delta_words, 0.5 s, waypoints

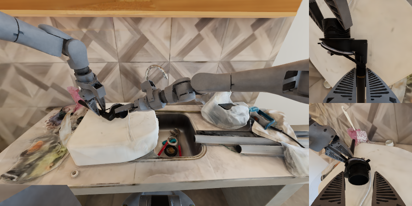R -158 361 542, -81 50 31, 55 47 69, 84. L -294 383 565, 2 98 21, -58 18 -80, 26. Base. Camera 560, 0 50 86, 100 0 0

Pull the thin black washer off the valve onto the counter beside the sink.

R left 20 away 16 tipaway 0 open 1 L right 0 tipnear 1 close 26 B499500500
